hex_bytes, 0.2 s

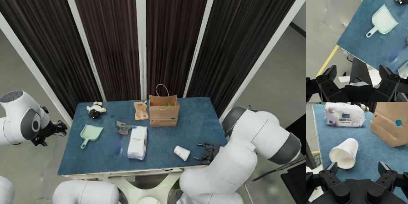R 304 1020 408, -79 47 39, 37 -15 92, 85. L -478 746 358, 0 100 0, 78 0 62, 85. Camera 1090, 1 78 63, 100 -2 0

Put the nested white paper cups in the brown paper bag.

7F572F7FA7A482A8EA012800800800800800800000
